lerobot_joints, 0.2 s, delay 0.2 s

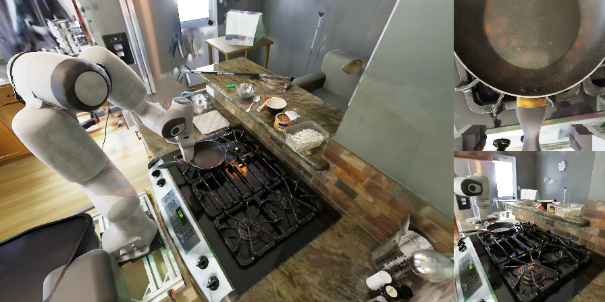R joints 13 -7 20 -158 14 145 75, 309 203 149, -13 3 -99, -16 -99 -1, 69. Camera 109 -512 872, 38 60 -71, 85 -53 0
{"j1.pos": 13.3, "j2.pos": -7.1, "j3.pos": 19.6, "j4.pos": -157.7, "j5.pos": 13.8, "j6.pos": 145.0, "j7.pos": 75.2, "grip.pos": 88}

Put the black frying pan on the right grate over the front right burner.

{"j1.pos": 13.1, "j2.pos": 1.6, "j3.pos": 19.4, "j4.pos": -158.3, "j5.pos": 11.1, "j6.pos": 153.6, "j7.pos": 76.5, "grip.pos": 90}
